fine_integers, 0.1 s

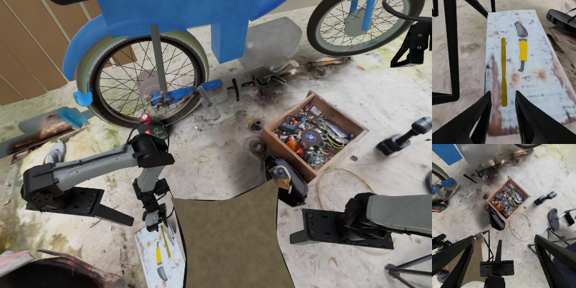R 272 -450 758, 46 -2 -89, -3 -100 1, 98. L -14 207 83, -64 -37 -67, -49 87 0, 42. Camera -95 -92 1032, 48 9 -87, 10 -99 -4
27189,-45002,75826,30367,-393,7404,9820,-1369,20699,8282,5922,-22460,2633,4152

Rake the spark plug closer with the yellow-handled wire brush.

27188,-45002,75830,30366,-393,7406,9820,-1402,20728,8290,5929,-22447,2613,3627
